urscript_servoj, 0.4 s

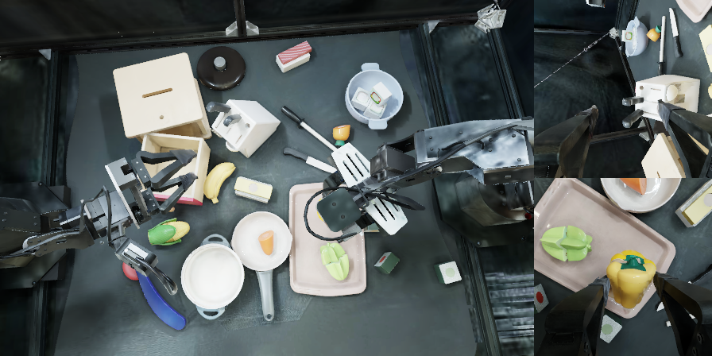R joints -6 -14 44 15 38 -44, -11 -147 112, -13 37 -92, 88 48 6, 41. L joints -11 -16 60 122 41 -57, 57 92 202, 39 -88 -26, -21 18 -96, 60. Camera -97 -12 714, 24 -3 -97, -9 -100 1
servoj([-0.0966, -0.2439, 0.7728, 0.2686, 0.6662, -0.7677]) # right
rq_move(80) # right
servoj([-0.1920, -0.2708, 1.0392, 2.1312, 0.7090, -1.0026]) # left
rq_move(2) # left

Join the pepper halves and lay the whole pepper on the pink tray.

servoj([-0.0483, -0.1231, 0.6972, 0.1359, 0.7769, -0.6204]) # right
rq_move(255) # right
servoj([-0.0620, -0.4159, 1.0935, 1.8674, 0.5384, -0.7069]) # left
